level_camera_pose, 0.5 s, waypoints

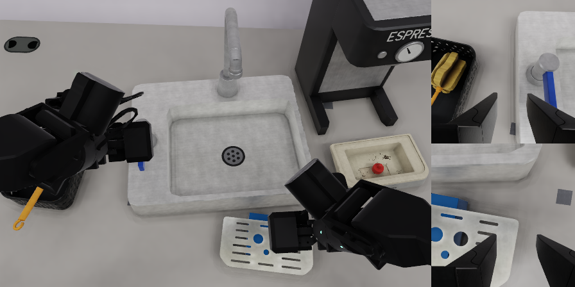R 174 624 202, -2 95 32, 100 0 6, 40. L -197 535 330, -5 80 60, 100 0 8, 30. Camera 710, 0 85 52, 100 0 0
R543656300498595532600500506040 L451634332495580560600500508030

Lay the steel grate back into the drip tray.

R538657298505596528599498489040
